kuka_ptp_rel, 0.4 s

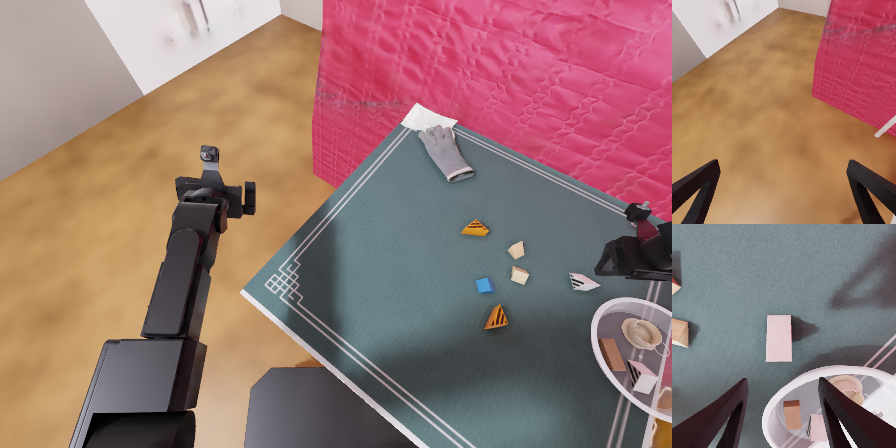R joints -7 54 17 -65 -58 4 68, 431 -545 96, 1 0 -100, -13 -99 0, 56. L joints 7 -7 -1 85 0 0 -35, 612 261 149, 84 8 -54, 1 -99 -14, 99. Torso joints 22. Base. Camera 218 26 667, 50 -1 -87, -1 -100 1

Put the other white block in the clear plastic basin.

R: PTP_REL {A1 -3.18, A2 -3.63, A3 2.79, A4 6.70, A5 2.47, A6 1.69, A7 -2.29}
R: GRIP(56.6)
SET_base({forward 0.0, left 0.0, turn_left 0.05})
